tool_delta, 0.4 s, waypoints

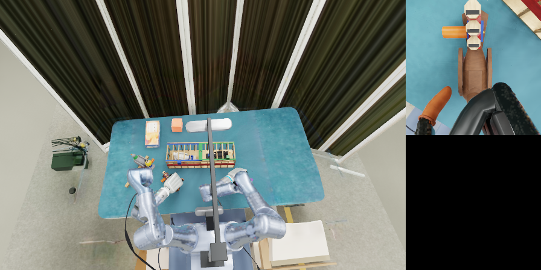R 213 1297 432, 9 100 -2, 51 -3 86, 84, tips -45 75 131, -58 147 142, -43 77 79, -57 76 66, -73 78 57. L -197 1266 402, -7 99 7, 75 0 66, 62, tips 17 84 130, 34 141 143, 30 84 80, 44 81 69, 59 84 56. Camera 1354, -2 86 51, 100 2 0

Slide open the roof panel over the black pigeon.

R498503467500500500507t500500500i500500500l500500500 L505501522501501501506t500500500l500500500
